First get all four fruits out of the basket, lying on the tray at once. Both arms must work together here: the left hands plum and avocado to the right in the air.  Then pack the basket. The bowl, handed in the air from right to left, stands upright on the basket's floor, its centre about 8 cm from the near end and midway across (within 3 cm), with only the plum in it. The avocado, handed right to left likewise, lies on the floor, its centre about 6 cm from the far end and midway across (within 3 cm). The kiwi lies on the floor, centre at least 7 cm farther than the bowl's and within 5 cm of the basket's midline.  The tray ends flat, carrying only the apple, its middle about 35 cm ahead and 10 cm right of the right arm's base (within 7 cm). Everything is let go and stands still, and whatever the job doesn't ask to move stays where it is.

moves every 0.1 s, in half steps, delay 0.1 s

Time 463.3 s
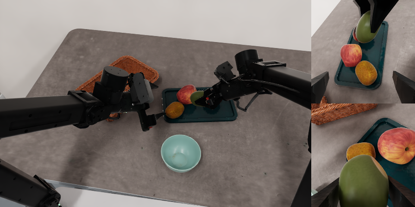C551 R540651380434571524563535569057 L508639371576548544524543413081

R439490470467484507490 L511502494532520500500
R454494474472486504490 L508502497524516499500
R465494479476490503490 L506502497518512499500
R469494482480492505490 L506504497514508500500
R473494484482492504490 L504504497512508500500
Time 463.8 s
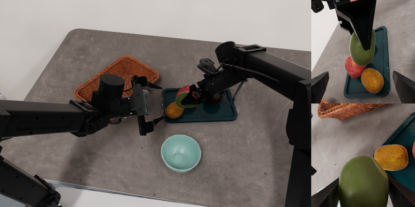C551 R528649376430572502555551567057 L510640369582538543513560421081

R476496485484492504490 L504504497510506501500
R480498487486494504490 L504504497508506501500
R484498488490496503490 L502504498506504501500
R484498490490496503490 L501506496506504501500
R484496490490494503490 L502506498506504499500
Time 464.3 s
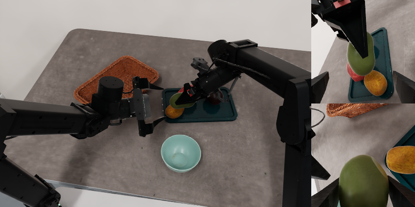C551 R524648375430571494551557564057 L510640369583535542510566426081

R482498488488494504490 L502506498506504499500
R488500489492496503490 L502504498
R493500491494498503490
R497500494
R497500494 L500504500
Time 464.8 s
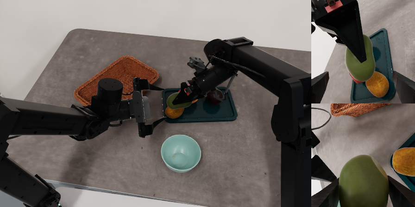C551 R521647374429570490550559563057 L511641369584533542509569428081

R497500494 L500504500
R497500496 L500504498
R497502496
hold
hold
hold
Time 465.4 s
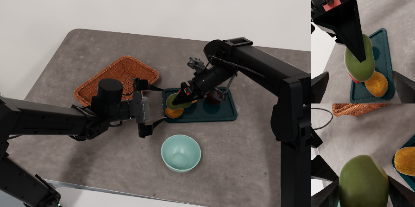C551 R521647373429569489549561562057 L511641369584533542508569428081

L506502503
L513504506
L526506515
L535506521
L525502517
L522500513
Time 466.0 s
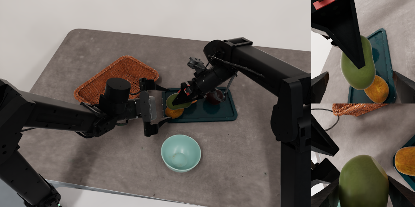C551 R521647373429569489549561562057 L515643371585535541507569428081

L524502515
L526504515
L520504513
L516502512
L516502510
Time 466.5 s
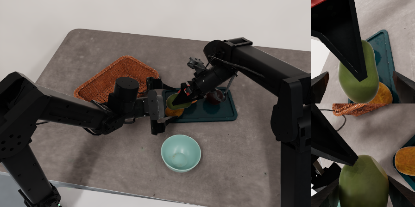C551 R521647373429569489549561562057 L520645373584535541507569428081

L516500510
L511498509
L509500509
L511502507
L507500505500498500460
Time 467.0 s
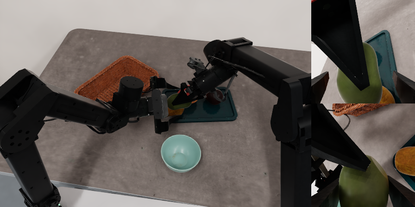C551 R521647373429569489549561562056 L523646375584534541507569428081

L503496506500498500460
L501498504500498500460
L500500500500500500460
L500500500500500500460
L500500500500500500460
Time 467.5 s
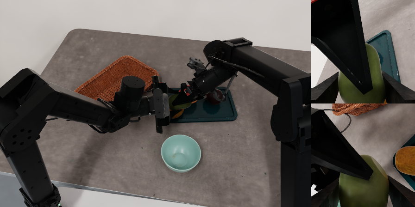C551 R521647373429569488549561562056 L524646375584534542507569428049

L500500500500500500460
hold
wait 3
R500498502500500500533
R500498502500500500533
R500498500500500500528
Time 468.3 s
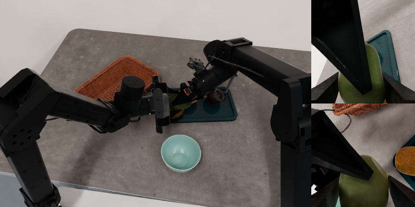C551 R521647373429569489549561563070 L523646375584534542507569428049

R502502498500500498508
hold
hold
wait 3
R504498499
R506496501
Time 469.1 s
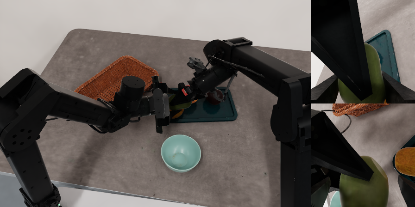C551 R521647373429569489549561563087 L523646375584534541507569428049

R512488502
R519482505
R527476506 L494496497
R531472506 L485494494
R533468505 L467492498496498503490
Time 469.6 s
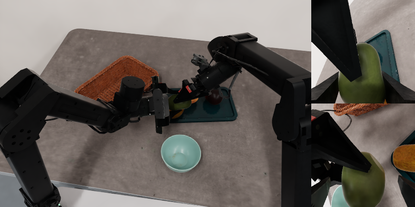C551 R524644374429570489549560563087 L523646375584534541507569428049

R533470503 L455492508493498505490
R533476503 L452500529487496510490
R535482505500498498500 L454510545484496512490
R536492511503500494489 L455512555482496515490
R536502513505500491489 L455516557480496515490
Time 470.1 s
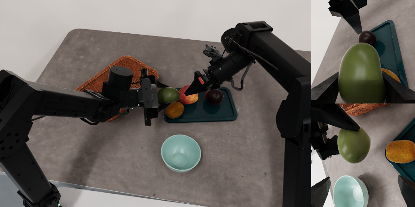C551 R532638376430570489550559563085 L513644381581541542507564423049

R537512519508500487493 L455518557478496517490
R537518521508500485500 L453520557478496517490
R538522523510502482500 L453518555478496515490
R538522523510502482500 L453520555476496515490
R538524525512502484500 L455518555476498515490
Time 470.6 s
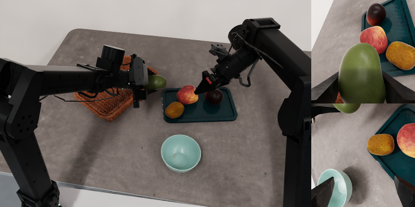C551 R540640380438578494556549566077 L503646397574555538505552415049

R538524525512500484500 L455518553478498515490
R540524527512500484500 L455518551478498515490
R540522527512502482500 L455518551476496515490
R538522527510502482500 L455518551476496515490
R538524527510502482500 L455520551476496515490
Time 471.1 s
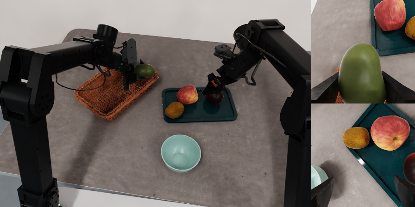C551 R549645385449586502562536570077 L493648412566568532504540408049

R538524527510502484500 L453520551476496515490
R540522527512502484500 L450520549476496517490
R540524527512500484500 L453528541476496515490
R538524527512500482500 L458536532478496515490
R538522527512502484500 L472556516483498510490
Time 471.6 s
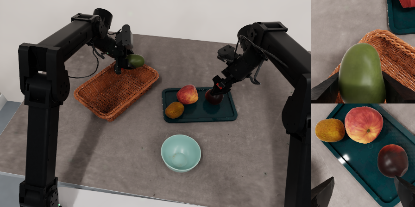C551 R558650390460591509566522572077 L484650427557578524504527404049

R536522523510502484500 L482568502489500506490
R525514517507502491500 L492550497492500503490
R518510514505502493500 L494542499
R514510512503500495500 L496540501
R514508512503500494500 L496544499
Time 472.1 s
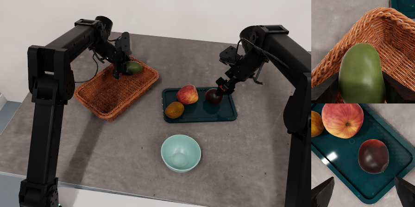C551 R563653394469594514568512572077 L481661428554582520504521402049

R511508509 L496534499
R509504509504502497500 L496528499
R507502507 L496526499
R507502505 L496526499
R505500505502500498500 L495526497
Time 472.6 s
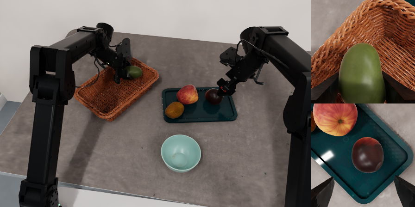C551 R565655395471594516569509572077 L481667428555581520504521402049

R505500505 L495524497
R505500503 L495524497
L495524497
L495520497498500502520
L493520495496500503520
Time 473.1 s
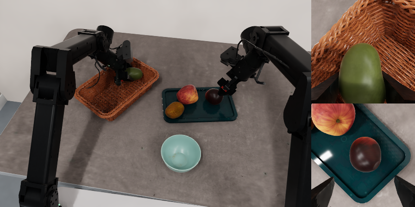C551 R566655395472595516569508572077 L482669429555581521505522403050

L491520493495500505517
L495512495
L495510495
L495510493
L495508495
